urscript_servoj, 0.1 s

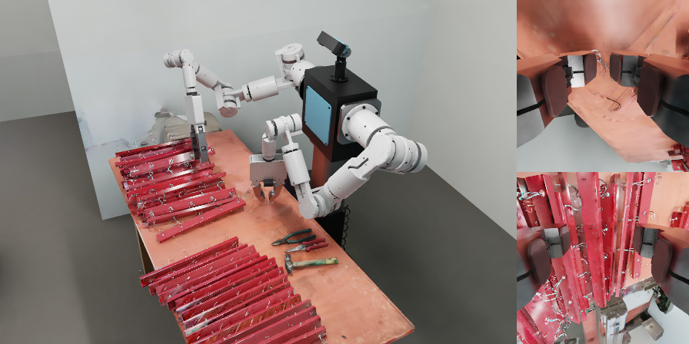R joints 164 -74 67 66 -117 119 -149, 514 -255 176, 3 43 -90, -2 90 43, 101. L joints -112 -115 158 -110 -27 123 -164, 272 -59 31, -10 -28 -95, 95 -30 -1, 29. Camera 871 1474 1298, -28 -78 -56, -94 34 0
servoj([2.8538, -1.2912, 1.1693, 1.1510, -2.0358, 2.0773, -2.6037]) # right
rq_move(0) # right
servoj([-1.9619, -2.0092, 2.7624, -1.9154, -0.4683, 2.1428, -2.8632]) # left
rq_move(182) # left

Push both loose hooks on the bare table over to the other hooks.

servoj([2.8520, -1.2947, 1.1684, 1.1545, -2.0333, 2.0796, -2.6024]) # right
servoj([-1.9414, -2.0068, 2.7808, -1.9550, -0.4430, 2.1882, -2.8887]) # left
rq_move(189) # left
